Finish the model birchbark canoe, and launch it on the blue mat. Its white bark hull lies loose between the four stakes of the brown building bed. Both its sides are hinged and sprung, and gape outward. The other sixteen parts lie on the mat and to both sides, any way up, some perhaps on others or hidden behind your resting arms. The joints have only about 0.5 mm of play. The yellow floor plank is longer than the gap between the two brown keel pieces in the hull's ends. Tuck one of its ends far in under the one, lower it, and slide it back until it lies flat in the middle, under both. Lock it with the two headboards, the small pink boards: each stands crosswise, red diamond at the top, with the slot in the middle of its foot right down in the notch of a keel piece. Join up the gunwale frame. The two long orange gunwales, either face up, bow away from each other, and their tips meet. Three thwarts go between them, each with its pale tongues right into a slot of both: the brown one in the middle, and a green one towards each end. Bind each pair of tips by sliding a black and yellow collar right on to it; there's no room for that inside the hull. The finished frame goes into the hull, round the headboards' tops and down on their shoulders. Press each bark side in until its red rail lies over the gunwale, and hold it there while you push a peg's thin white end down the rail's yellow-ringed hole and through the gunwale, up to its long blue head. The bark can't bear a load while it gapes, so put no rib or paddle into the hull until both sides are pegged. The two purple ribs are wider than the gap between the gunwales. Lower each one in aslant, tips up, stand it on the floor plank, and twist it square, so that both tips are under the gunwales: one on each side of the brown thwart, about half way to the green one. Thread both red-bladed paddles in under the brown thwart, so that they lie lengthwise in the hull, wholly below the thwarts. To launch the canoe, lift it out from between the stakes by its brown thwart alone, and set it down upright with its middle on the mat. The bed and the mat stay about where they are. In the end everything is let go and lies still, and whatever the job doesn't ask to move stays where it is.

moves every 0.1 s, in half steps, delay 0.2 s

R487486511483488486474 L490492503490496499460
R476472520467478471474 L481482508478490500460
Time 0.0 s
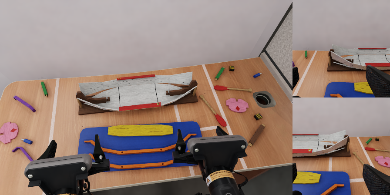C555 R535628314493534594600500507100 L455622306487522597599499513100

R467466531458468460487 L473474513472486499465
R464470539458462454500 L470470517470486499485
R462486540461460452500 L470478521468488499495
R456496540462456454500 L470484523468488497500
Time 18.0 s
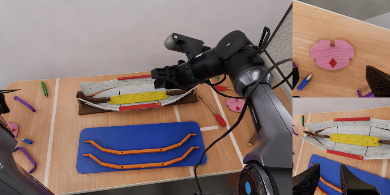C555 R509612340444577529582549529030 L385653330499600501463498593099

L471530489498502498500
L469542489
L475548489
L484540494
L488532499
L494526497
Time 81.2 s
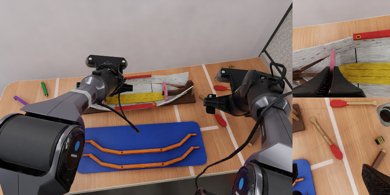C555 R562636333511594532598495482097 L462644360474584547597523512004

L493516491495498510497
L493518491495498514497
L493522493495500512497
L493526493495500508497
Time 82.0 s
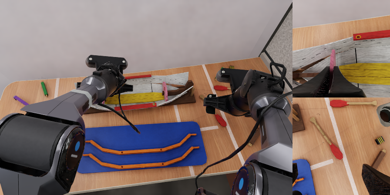C555 R562636333511594532598495482097 L463644360473584548596524512004

L498504500
L494500499499500492497
L488498499500500484497
L488494501500500476497
L490496501500500480497
L488494501502500480497
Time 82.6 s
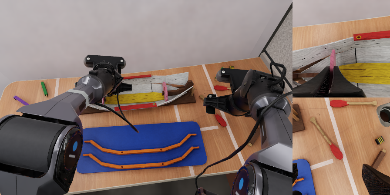C555 R562636333511594532598495482097 L462644360478585547597519512004

L486490499502500478497
L486486499503500474497
L489486493506500482497
L491488487511500493497
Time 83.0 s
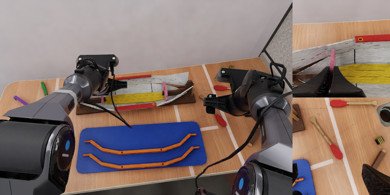C555 R562636333511594532598495482097 L461643360489587548599506512004

L490490483514498499497
L490492481516498502497
L490492483518498502497
L489492485516498502497
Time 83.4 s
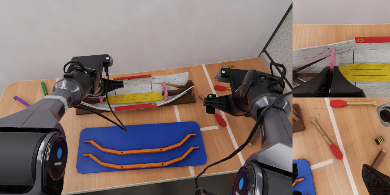C555 R562636333511594532598495482097 L460642359494585552599500512004

L493494489510498501497
L493496493
L494496495
L494498495
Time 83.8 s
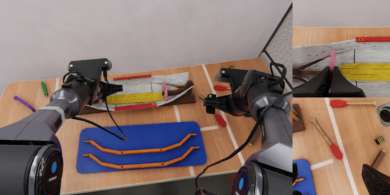C555 R562636333511594532598495482097 L459641357493581559599500512004

L495498493
L495500493
L494500495
L496500498
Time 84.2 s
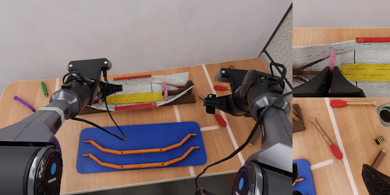C555 R562636333511594532598495482097 L459640357493580559599500512004

hold
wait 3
L502506496504502500497
L505510494508502501497
L507512495510502501497
